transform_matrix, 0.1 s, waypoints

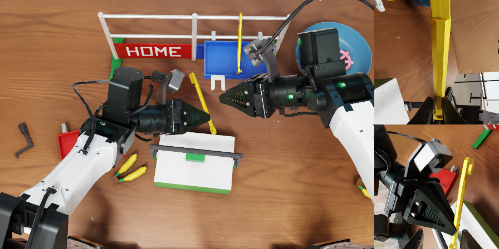R 315 -43 254, 13 87 -49, 58 -46 -67, 30. L 297 5 186, 13 -94 -33, -25 -35 90, 7. Camera 28 32 901, 33 1 -94, 1 -100 -1
right matrix: 0.803 0.582 0.126 0.315 0.198 -0.461 0.865 -0.043 0.561 -0.670 -0.486 0.254; gripper: 0.030
left matrix: 0.958 -0.252 0.134 0.297 0.039 -0.350 -0.936 0.005 0.283 0.902 -0.326 0.186; gripper: 0.007

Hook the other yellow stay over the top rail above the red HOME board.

right matrix: 0.800 0.586 0.130 0.314 0.200 -0.464 0.863 -0.043 0.566 -0.665 -0.488 0.254
left matrix: 0.914 -0.392 0.106 0.288 -0.009 -0.280 -0.960 0.005 0.406 0.876 -0.259 0.205; gripper: 0.000
